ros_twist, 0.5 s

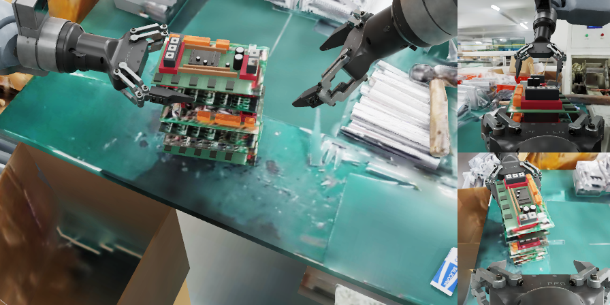R 631 -122 169, 1 58 -82, 100 -1 0, 103. L 593 20 150, 23 -97 -8, -97 -23 0, 89. Camera 165 -216 710, 49 22 -84, 41 -91 0

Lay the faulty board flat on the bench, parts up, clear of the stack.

right_twist: {linear: {x: -0.019, y: 0.081, z: -0.015}, angular: {x: 0.00, y: 0.00, z: 0.24}}
right_gripper: {position: 0.103}
left_twist: {linear: {x: -0.026, y: 0.102, z: 0.014}, angular: {x: 0.00, y: 0.04, z: -0.03}}
left_gripper: {position: 0.066}
